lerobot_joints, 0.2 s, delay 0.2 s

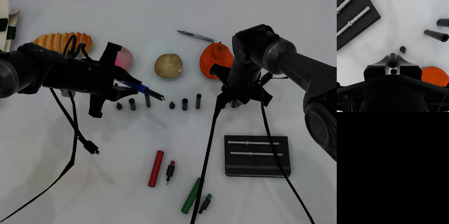R joints 19 140 -97 2 53 56, 420 -128 38, 0 2 -100, 58 82 2, 13. L joints -12 114 -66 -63 38 -21, 395 99 152, 25 -66 -71, -77 31 -56, 14. Camera -1 6 841, 44 2 -90, 0 -100 -3
{"right_j1.pos": 19.4, "right_j2.pos": 139.8, "right_j3.pos": -97.5, "right_j4.pos": 2.4, "right_j5.pos": 53.4, "right_j6.pos": 55.5, "right_grip.pos": 13, "left_j1.pos": -11.7, "left_j2.pos": 114.2, "left_j3.pos": -66.4, "left_j4.pos": -62.8, "left_j5.pos": 38.1, "left_j6.pos": -21.4, "left_grip.pos": 15}

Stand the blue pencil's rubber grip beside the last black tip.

{"right_j1.pos": 19.0, "right_j2.pos": 141.1, "right_j3.pos": -97.9, "right_j4.pos": 1.9, "right_j5.pos": 52.7, "right_j6.pos": 56.3, "right_grip.pos": 0, "left_j1.pos": -11.7, "left_j2.pos": 114.2, "left_j3.pos": -66.4, "left_j4.pos": -62.8, "left_j5.pos": 38.0, "left_j6.pos": -21.4, "left_grip.pos": 0}
